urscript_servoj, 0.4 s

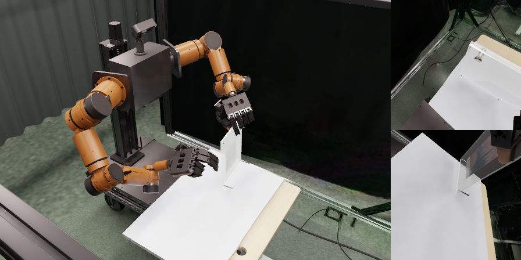R joints 129 -64 0 73 -72 -99 -23, 522 -223 253, 42 70 -58, -90 42 -15, 66, tips -94 -70 152, -114 -139 154, -90 -157 153, -37 -90 42, -19 -109 34. L joints -132 -96 -86 87 -22 -45 -146, 550 -19 328, 7 8 -99, 98 -21 5, 0, tips -104 86 136, -87 98 134, -53 90 101, -37 91 43, -18 109 35. Camera 1210 -1358 1351, -46 68 -56, 83 56 0
servoj([2.2597, -1.1206, -0.0001, 1.2690, -1.2488, -1.7314, -0.3991]) # right
rq_move(142) # right
set_thumb([-0.094, -0.070, 0.152]) # right
set_index([-0.114, -0.139, 0.154]) # right
set_middle([-0.090, -0.157, 0.153]) # right
set_ring([-0.037, -0.090, 0.042]) # right
set_little([-0.019, -0.109, 0.034]) # right
servoj([-2.3123, -1.6795, -1.5021, 1.5104, -0.3877, -0.7850, -2.5442]) # left
rq_move(255) # left
set_thumb([-0.104, 0.086, 0.136]) # left
set_index([-0.087, 0.098, 0.134]) # left
set_middle([-0.053, 0.090, 0.101]) # left
set_ring([-0.037, 0.091, 0.043]) # left
set_little([-0.018, 0.109, 0.035]) # left

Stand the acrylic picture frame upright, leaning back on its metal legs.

servoj([2.3048, -1.1664, -0.0310, 1.1226, -1.2521, -1.7037, -0.2743]) # right
rq_move(144) # right
set_ring([-0.037, -0.090, 0.043]) # right
set_little([-0.019, -0.110, 0.034]) # right
set_index([-0.087, 0.099, 0.133]) # left
set_middle([-0.053, 0.090, 0.102]) # left
